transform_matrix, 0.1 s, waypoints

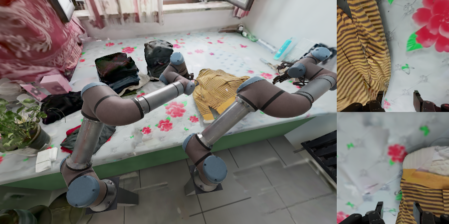R 536 -1025 221, 36 -12 -92, -2 99 -14, 51. L 650 -317 214, 35 -37 -86, 19 93 -32, 50. Camera -110 -63 844, 61 -9 -79, -15 -99 0
right matrix: -0.931 -0.021 0.364 0.536 -0.070 0.990 -0.120 -1.025 -0.358 -0.137 -0.924 0.221; gripper: 0.051
left matrix: -0.919 0.191 0.346 0.650 0.056 0.929 -0.365 -0.317 -0.391 -0.316 -0.864 0.214; gripper: 0.050

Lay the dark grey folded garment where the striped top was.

right matrix: -0.932 -0.021 0.363 0.530 -0.068 0.991 -0.115 -1.026 -0.357 -0.132 -0.925 0.223; gripper: 0.050
left matrix: -0.917 0.194 0.350 0.648 0.052 0.925 -0.376 -0.312 -0.396 -0.326 -0.858 0.220
